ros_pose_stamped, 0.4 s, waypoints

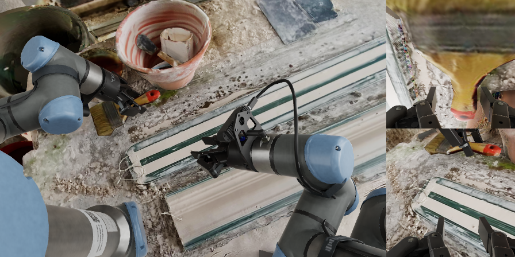R 271 19 144, 21 72 -66, 86 -45 -22, 42. L 418 219 68, 14 -42 -90, 85 52 -11, 55. Camera 74 -18 767, 37 9 -93, 10 -99 -6
right_pose: {position: {x: 0.2713, y: 0.0191, z: 0.1444}, orientation: {x: -0.801, y: -0.433, z: -0.290, w: 0.294}}
right_gripper: {position: 0.0419}
left_pose: {position: {x: 0.4181, y: 0.2186, z: 0.0682}, orientation: {x: 0.468, y: 0.855, z: -0.153, w: 0.165}}
left_gripper: {position: 0.0550}

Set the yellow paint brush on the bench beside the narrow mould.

right_pose: {position: {x: 0.2714, y: 0.0192, z: 0.1444}, orientation: {x: -0.801, y: -0.433, z: -0.291, w: 0.294}}
right_gripper: {position: 0.0421}
left_pose: {position: {x: 0.4173, y: 0.1788, z: 0.0632}, orientation: {x: 0.454, y: 0.853, z: -0.182, w: 0.182}}
left_gripper: {position: 0.0141}
